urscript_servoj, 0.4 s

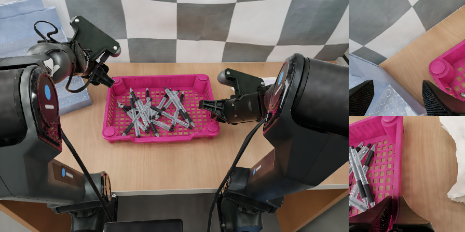R joints -21 78 -18 66 31 -73, 239 -132 44, 50 34 -80, 4 -93 -37, 7. L joints 6 75 -35 -5 8 47, 339 200 130, 73 8 -68, -35 -81 -47, 59. Camera -192 1 581, 62 -3 -78, -2 -100 2
servoj([-0.3633, 1.3651, -0.3205, 1.1512, 0.5387, -1.2771]) # right
rq_move(237) # right
servoj([0.1040, 1.3091, -0.6076, -0.0901, 0.1336, 0.8180]) # left
rq_move(103) # left

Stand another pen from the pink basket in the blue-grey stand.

servoj([-0.3624, 1.3709, -0.3175, 1.1353, 0.5406, -1.2624]) # right
rq_move(252) # right
servoj([-0.1214, 1.4059, -0.8643, -0.1678, 0.6617, 1.3204]) # left
rq_move(102) # left
